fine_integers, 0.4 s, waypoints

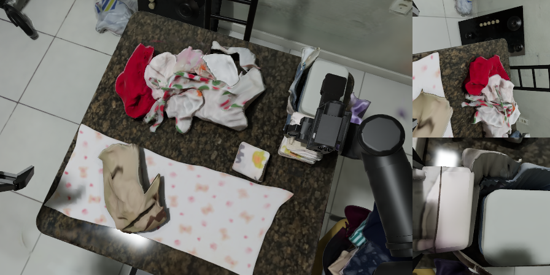R 541 -154 118, 17 0 -98, 2 -100 0, 82. L 260 475 223, 77 -23 -60, -27 -96 2, 107. Camera 219 14 959, 27 9 -96, 32 -95 0
54098,-15448,11754,31276,324,2741,8150,26025,47507,22277,26673,-3597,13267,10660

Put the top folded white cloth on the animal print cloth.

47239,-6847,11848,31234,-575,2748,7052,26024,47504,22269,26676,-3598,13264,10660
